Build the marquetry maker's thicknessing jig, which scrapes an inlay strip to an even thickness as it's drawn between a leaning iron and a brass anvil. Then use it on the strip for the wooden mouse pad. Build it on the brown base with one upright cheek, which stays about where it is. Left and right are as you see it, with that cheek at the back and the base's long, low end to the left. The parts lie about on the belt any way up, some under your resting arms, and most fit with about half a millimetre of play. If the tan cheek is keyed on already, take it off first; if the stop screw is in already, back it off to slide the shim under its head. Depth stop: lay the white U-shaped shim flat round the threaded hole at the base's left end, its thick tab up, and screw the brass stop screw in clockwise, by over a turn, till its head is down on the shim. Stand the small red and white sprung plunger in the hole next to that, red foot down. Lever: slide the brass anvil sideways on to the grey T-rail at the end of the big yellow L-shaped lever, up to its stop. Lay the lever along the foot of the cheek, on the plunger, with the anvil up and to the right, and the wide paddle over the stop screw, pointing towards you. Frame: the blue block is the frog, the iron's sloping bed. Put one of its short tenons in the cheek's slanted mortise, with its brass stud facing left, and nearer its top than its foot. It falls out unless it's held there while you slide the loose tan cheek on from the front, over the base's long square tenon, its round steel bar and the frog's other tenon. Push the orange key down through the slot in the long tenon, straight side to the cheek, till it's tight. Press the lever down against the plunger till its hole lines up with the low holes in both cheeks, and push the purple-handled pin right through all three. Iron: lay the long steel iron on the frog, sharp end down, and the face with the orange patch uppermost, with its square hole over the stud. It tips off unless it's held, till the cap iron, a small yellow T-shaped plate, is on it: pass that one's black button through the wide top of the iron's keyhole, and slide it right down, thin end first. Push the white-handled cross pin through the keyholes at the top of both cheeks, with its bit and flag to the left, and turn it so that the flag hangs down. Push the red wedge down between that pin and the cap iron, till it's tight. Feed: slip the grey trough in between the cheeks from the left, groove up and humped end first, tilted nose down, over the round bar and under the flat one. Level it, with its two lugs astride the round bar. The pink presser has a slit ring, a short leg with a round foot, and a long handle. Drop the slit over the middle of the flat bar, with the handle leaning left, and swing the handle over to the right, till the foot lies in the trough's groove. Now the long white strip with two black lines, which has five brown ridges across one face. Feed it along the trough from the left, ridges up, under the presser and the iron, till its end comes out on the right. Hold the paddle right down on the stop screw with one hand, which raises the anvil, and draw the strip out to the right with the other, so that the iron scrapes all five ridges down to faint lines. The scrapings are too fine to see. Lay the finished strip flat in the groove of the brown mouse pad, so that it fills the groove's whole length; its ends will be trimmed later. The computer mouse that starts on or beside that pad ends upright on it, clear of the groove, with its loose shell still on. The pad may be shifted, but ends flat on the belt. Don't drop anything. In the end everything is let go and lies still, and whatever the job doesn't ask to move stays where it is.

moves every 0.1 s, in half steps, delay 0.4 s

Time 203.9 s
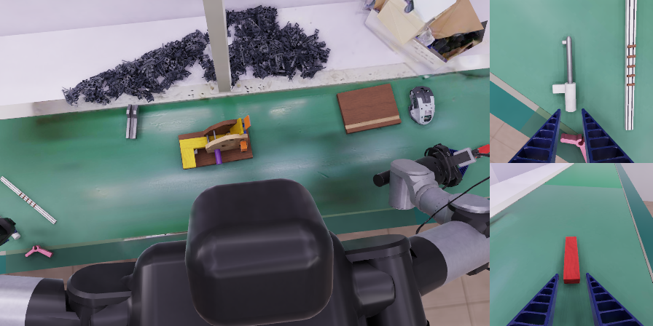C578 R666784309586539532535500406040e609695254 L335783259487598514569499572030e376659234

R506504504 L498510498
R506506504 L498510500
R508510507 L498512500
R506506504 L498508500
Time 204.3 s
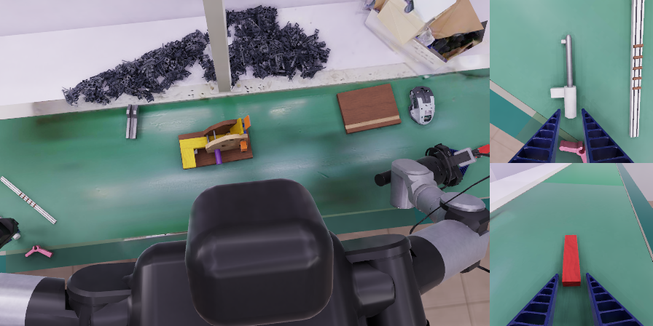C578 R668787309586539532535500406040e606698255 L334786259487598514569499572030e376663234

R504498502502500498460 L498502498500498500469
R502498502502500500460 L498502500500498500469
R502500500500500500475 L500502498500500500484
R502500500500500500477 L500502498500500500485
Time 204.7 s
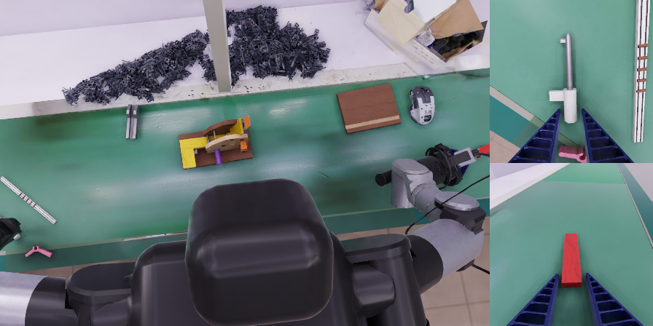C578 R669789310586539532535500406040e605700256 L334788259487598514569499572030e376665235

R502500500500500500477 L500502498500500500485
R500500500500500500477
hold
hold
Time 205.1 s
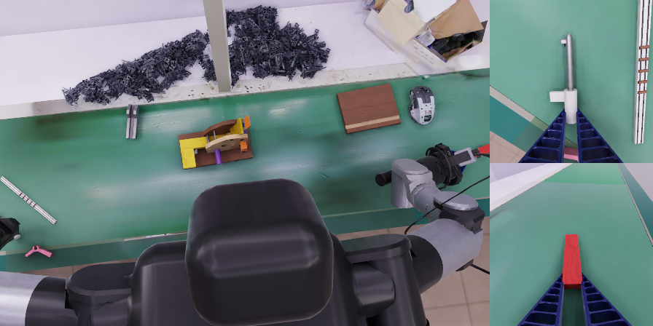C578 R669789310587538533535500406024e605699256 L334788259487598514569499572016e376665235

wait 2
R488478495 L502476496
R475456490 L504452494
R469452492498498500490 L508444501
R462458493498496502490 L518452503504500498490
R434460501494470502490 L557476522520502495490
R405462509488446501490 L582498534530504494490
R434486497490466501490 L569508515518504495490
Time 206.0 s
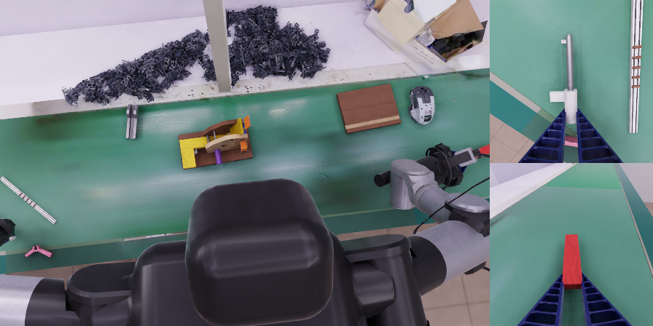C578 R666783309587538533535500406024e609695254 L334782258486598514569500573016e376659233

R434486501490464501490 L551510512514502497490
R453486507494472500490 L547508515516502497490
R438488500490464501490e516472479 L563516515516502495490
R454488505494472500490e511480483 L549510512518500497490
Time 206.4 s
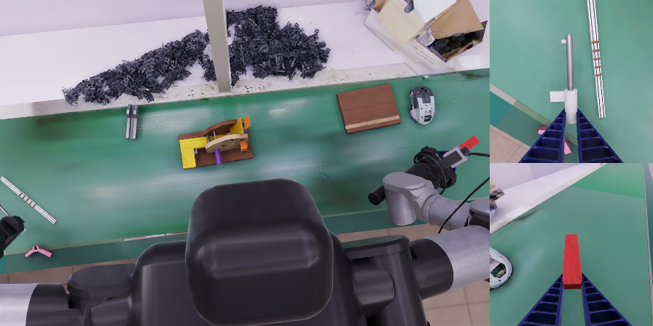C578 R652775309577540549555496417024e616685250 L345778263489595528570488570016e376651227

R440486502492468499490 L571506521522500496490
R407476511488450499490 L588506528526500498490
R389474506486444501490 L604502532520498495490
R389474508488446501490 L604496532512498497490
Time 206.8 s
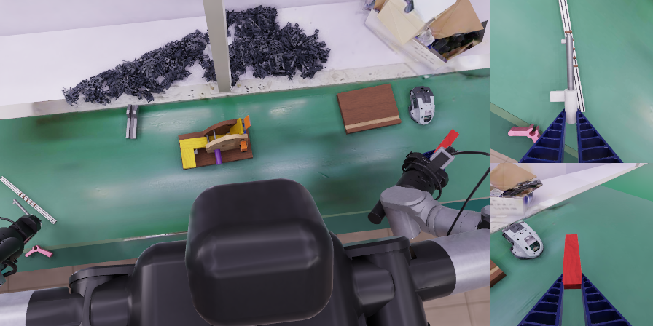C578 R640773310563543564574492433024e619679247 L355780267491591539572479566016e376654219

R391474508488448501490 L608492534508500497490
R391472510488448499490 L610494530508500497490
R389472510488448499490 L610494534508500497490
R389472512488448501490 L612494534506498496490
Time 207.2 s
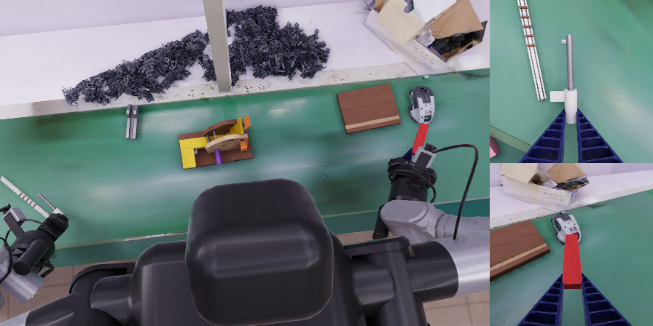C578 R620768312538549579592487464024e621671247 L373781272492585552572469562016e380664202

R391470512490448501490 L612490532504502496490
R391468512490448499490e500460504 L614488530e537572489
R389468512490448499490 L610486528496506500490e536576499
R389466514490448501490 L612482526492508499490
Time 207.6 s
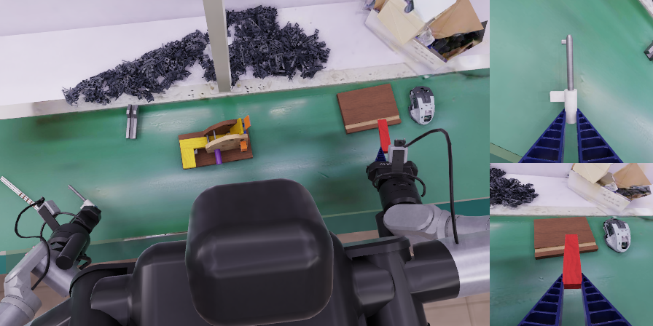C578 R596763314505557582599486503024e622662248 L395781277492583556571465561016e385675195

R391468514490444501490 L612478528492512499490
R390466518490440501490 L614478526492512499490
R392466518488438499490 L612480526492512501490e550588552
R392462520490436501490 L612480526492512501490e564588559
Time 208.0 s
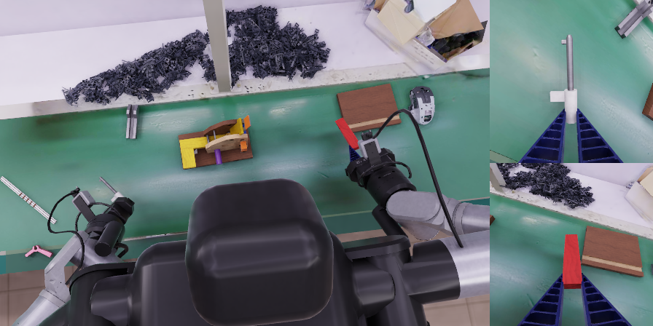C578 R573758315474564572590488542024e622654250 L417779282493584554573467560016e392690194

R403468515490442501490 L611478524492514501490
R409468515498446504490e455464591 L611474524492516503490
R439472518502462502490e465470564 L567482517496510502490
R477482516504480498490e480478533 L521494510
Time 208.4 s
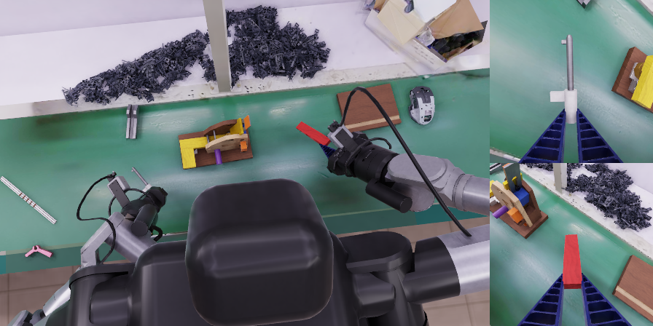C578 R552753316449570550566494575024e620649256 L440776286496588547578473557016e399706205

R499494510 L498504500
hold
hold
hold
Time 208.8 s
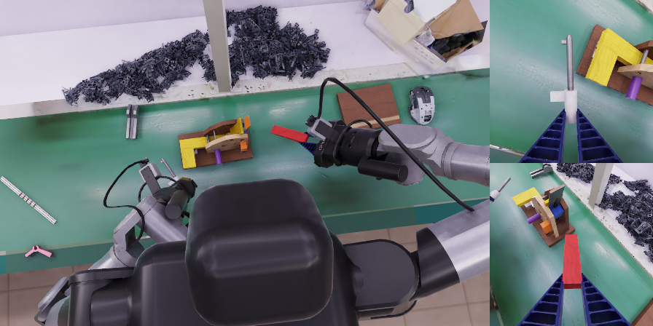C578 R538749317437570533544498590024e615645268 L457772290498590544582476552016e410717217

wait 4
R496498502498498500490 L510482503498504502490
R492496501496494500490 L522466504498508504490
R490496501494492498490 L544440507498512504490
R490496501494492496490 L556426506494516506490
R490496501498494496490 L571424513494520504490
R494498502500496498490 L569430521495524510490
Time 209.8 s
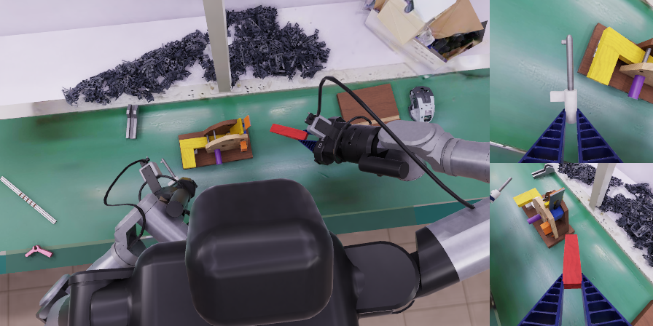C578 R538748318436570532542498591024e614645269 L457770290497591542584479550016e410717222

R496498500 L573446521495528516490e542366724
L582460524495528518490e587402657
L587494522493526514490
L585524516491524511490
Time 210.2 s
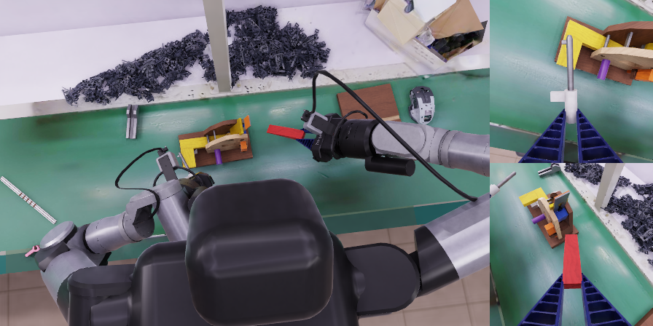C578 R536748318435571527538500593024e613644271 L470758290501593536589483543016e411711250

L562536508491518509490
L540534507494512506490e542474527
Re507512492 L522524504496508504490e524464528
Re509514491 L514514507500506504490
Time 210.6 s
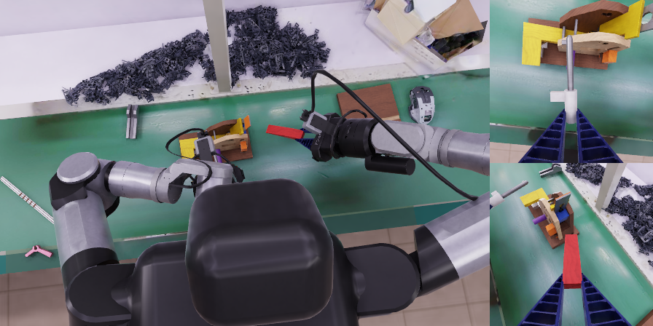C578 R536747318435571526537500593024e612644271 L488753293498595531597494524016e424694280

L508510501
L504506500e509472515
Le507472517
L498498506
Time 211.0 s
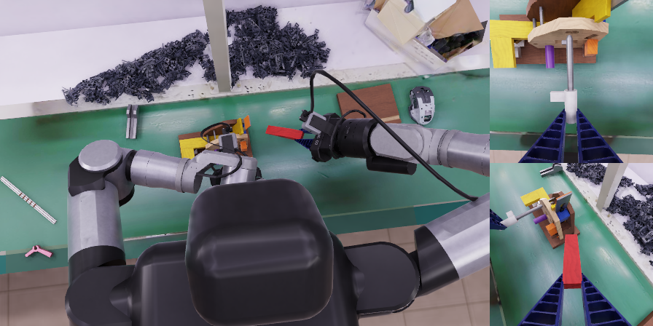C578 R535747318435572526537500593024e613645271 L496759294497596527599499516016e433691285

hold
hold
hold
L498500504498498502490
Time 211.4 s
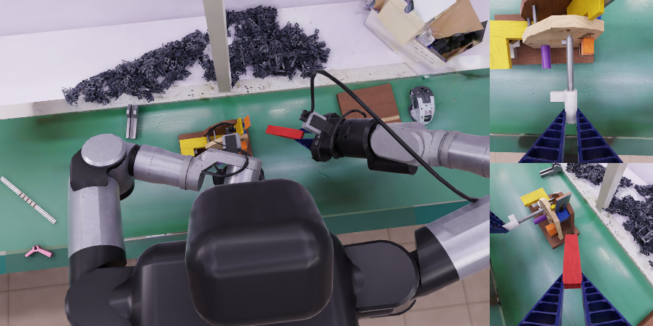C578 R535747318435572526537500593024e613645270 L497760295497596527599499515016e435687287

L497500510496498502490
L499498512
L499498508e503470514
L500498504e503464516
L497498508
L500500504
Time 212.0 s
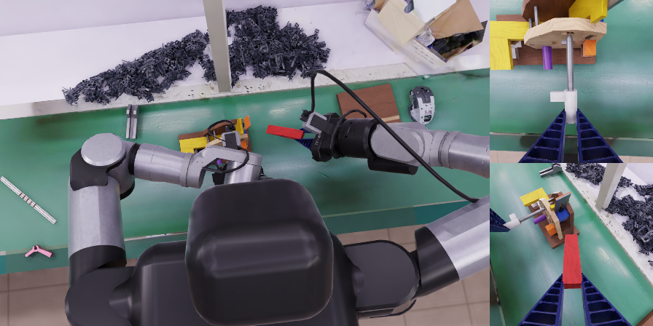C578 R536747318435572526537500593024e613645270 L497760296496597525599500515016e435686287

L498502504
L498502504
L498500504e501480508
Le503478508
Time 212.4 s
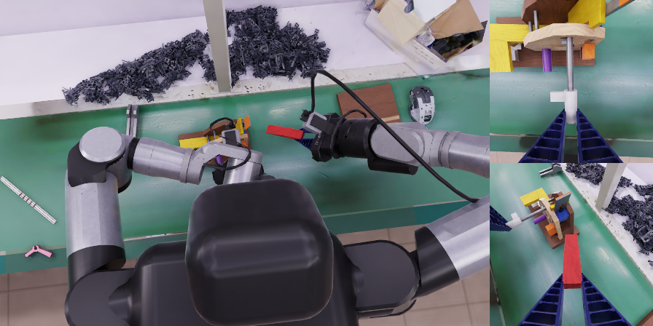C578 R536747318435572526537500593024e613645270 L497760297496597525599500516016e436682289

L498500504
L500500504
L498500506
L497500508
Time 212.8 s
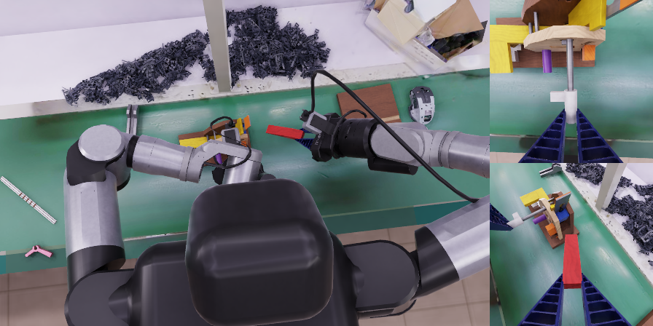C578 R536747318435572526537500593024e613645270 L497760297496597525599500516016e436681290

L498500506
hold
hold
hold
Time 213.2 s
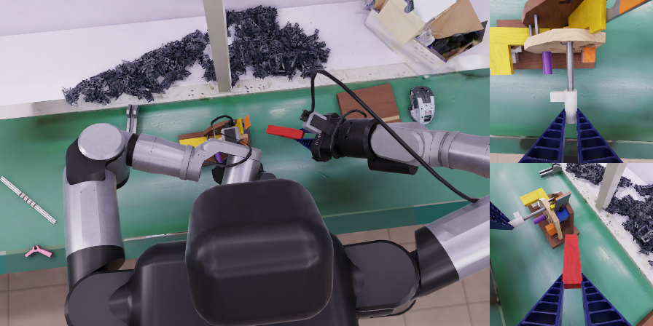C578 R536747318435572526537500593024e613645270 L497760298496597525599500515016e436679290

L500500506498498500490
L499500512
L497500514498498502490
L497500512
L497500514
L499500512
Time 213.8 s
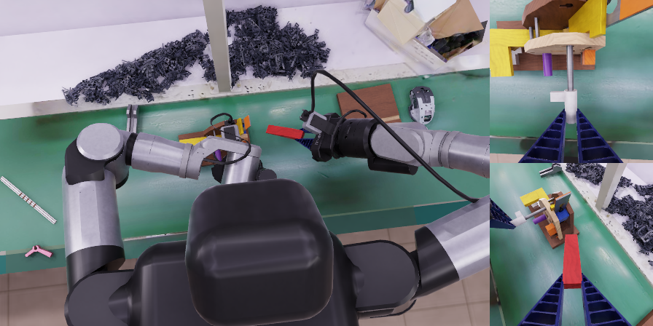C578 R536747318435572526537500593024e613645270 L497760299496597525599500516016e435679290

L497500514
L497500514
L497500512
L499500512
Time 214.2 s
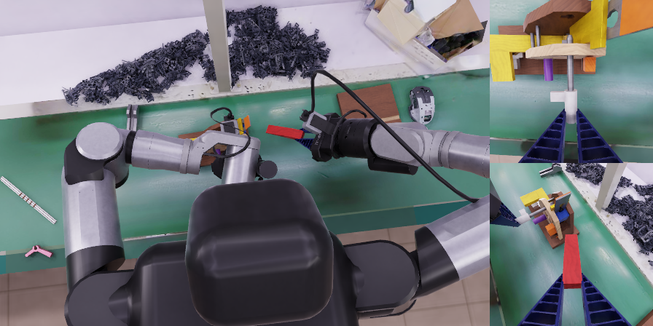C578 R536747318435572526537500593024e613645270 L496760302495597524599501516016e435679290

L499500514
L497500514
L497500508
L500500504
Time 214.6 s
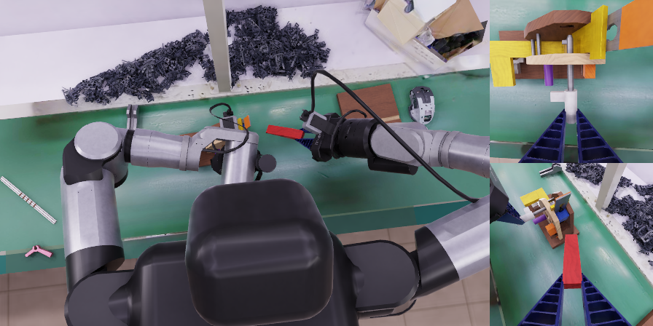C578 R536747318435572526537500593024e613645270 L496760304495597524599501516016e435678290

L500498504
L500498504
L500500504
L500502504
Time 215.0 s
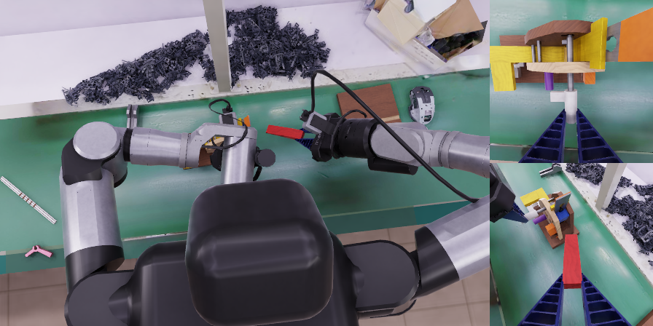C578 R536747318435572526537500593024e613645270 L495760306495597524599501516016e435678291

L500500504
L498500504
L498500504
L500498504
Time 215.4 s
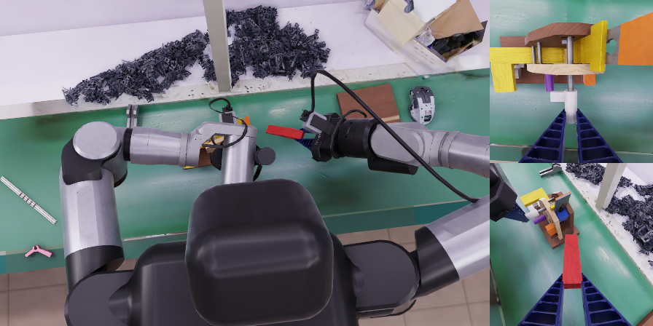C578 R536747318435572526537500593024e613645270 L495760307495597524599501517016e435678291

L500500504
L500500506
L499500508
L497500508
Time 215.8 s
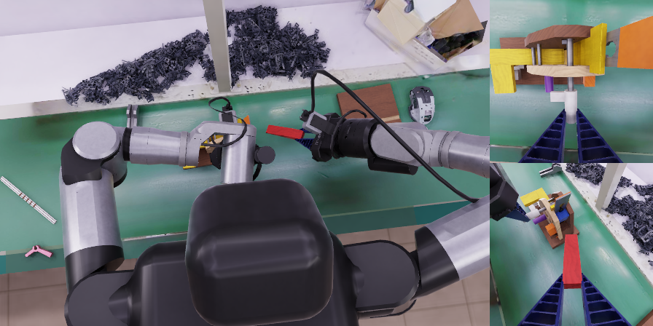C578 R536747318435572526537500593024e613645270 L495760308495597524599501516016e435678291

L500500506
hold
hold
hold
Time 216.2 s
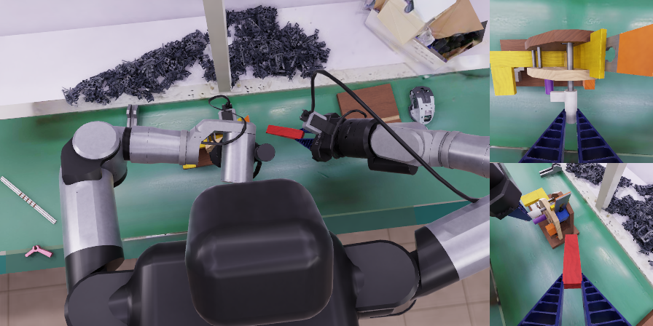C578 R536747318435572526537500593024e613645270 L495760309495597524599501516016e435677291

hold
L498500504
L497500510498500500490
L499500514496498498490
L499500512
L498500506
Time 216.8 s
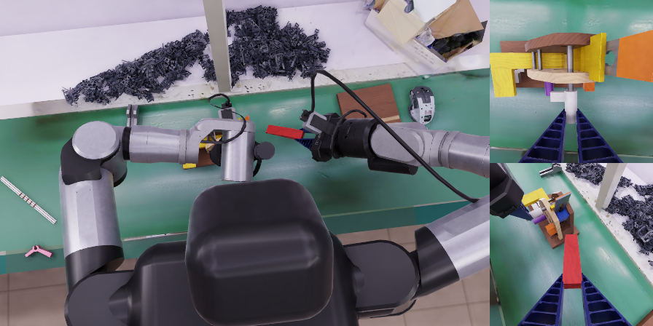C578 R536747318435572526537500593024e613645270 L495760310495597524599501517016e435677291

L498500504
L498500506
L500502506
L500502502
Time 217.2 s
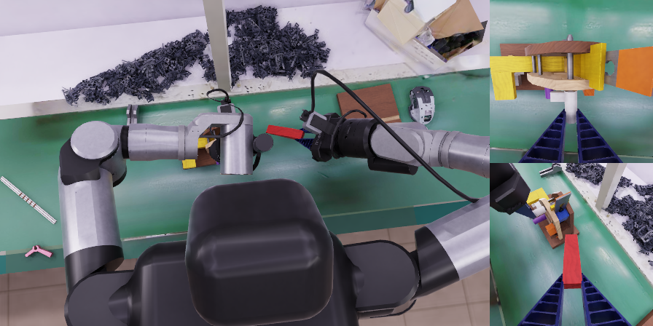C578 R536747318435572526537500593024e613645270 L495760311496597522599501517016e434677291

hold
hold
L500500502502500496490
L500500500503500492490
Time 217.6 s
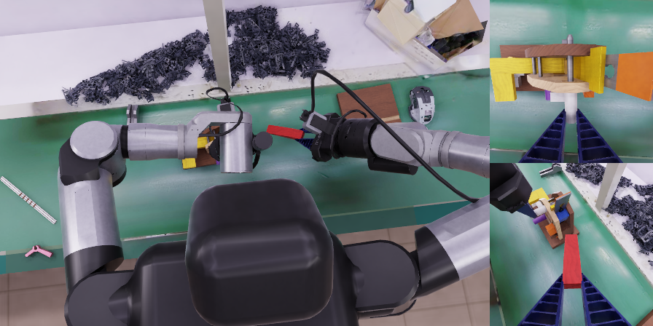C578 R536747318435572526537500593024e613645270 L495760312496597522599500517016e434677291

L500500500503500486490
L500500500503500482490
L500500500503500480490
L500500500503500480490
L500500500503500482490
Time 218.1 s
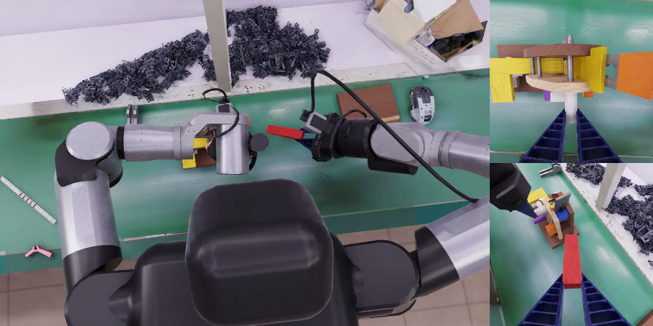C578 R536747318435572526537500593024e613645270 L495760312500597523598496517016e431677290

L500500500503500482490
L500500500501500480490
L500500500501500480490
L500500500503500480490
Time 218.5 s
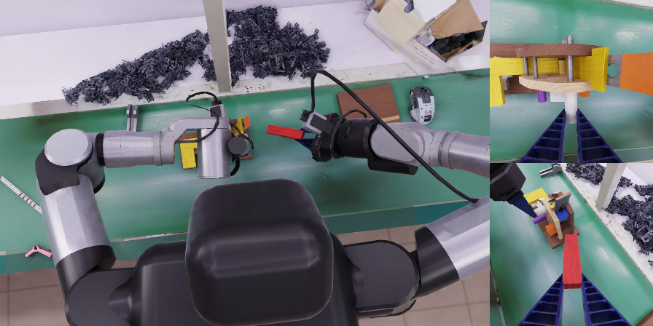C578 R536747318435572526537500593024e613645270 L495760312513596525597483517016e422679287

L500500500503500480490
L500500500503500482490
L500500500503500482490
L500500500503500480490e464520465
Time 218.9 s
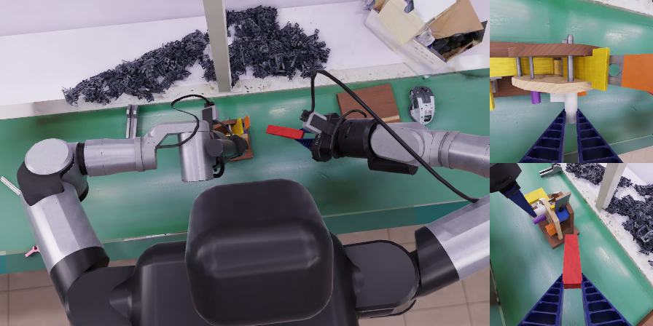C578 R536747318435572526537500593024e613645270 L495760312526593527594469516016e413680282

L500500500503500480490e467520463
L500500500503498480490
L500500500503498482490
L500500500503500482490
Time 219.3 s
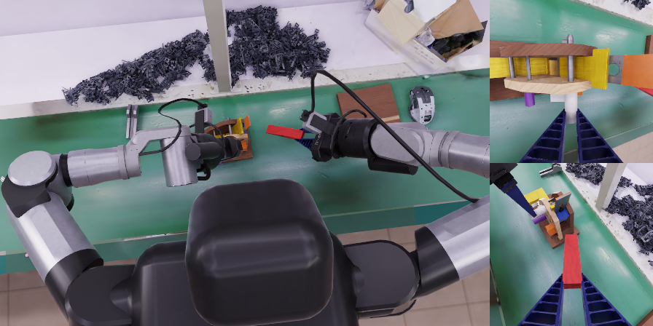C578 R536747318435572526537500593024e613645270 L495760312539588529588456515016e406682277

L500500500503500480490
L500500500501500480490
L500500500501500482490
L500500500503498482490
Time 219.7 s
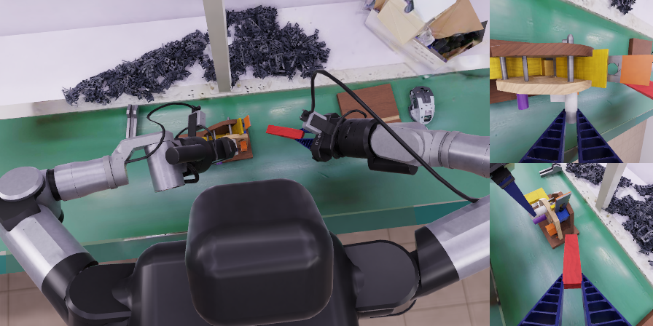C578 R536747318435572526537500593024e613645270 L495760312550581531581444514016e400685270

L500500500503498480490
L500500500503500480490
L500500500501500480490
L500500500501500482490
